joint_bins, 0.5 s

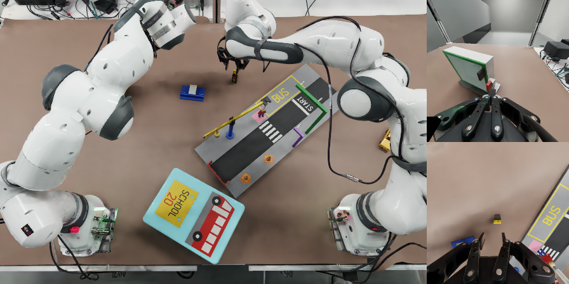R joints 23 52 23 -65 -17 113 68, 588 -55 123, -7 2 -100, -38 -92 1, 43. L joints -50 53 30 -73 21 91 -127, 615 386 163, -9 82 -57, 99 11 -1, 0. Camera -80 21 1045, 34 1 -94, 0 -100 -1

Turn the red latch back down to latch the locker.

128 128 128 128 128 128 128 128 128 127 127 127 129 128 129 0
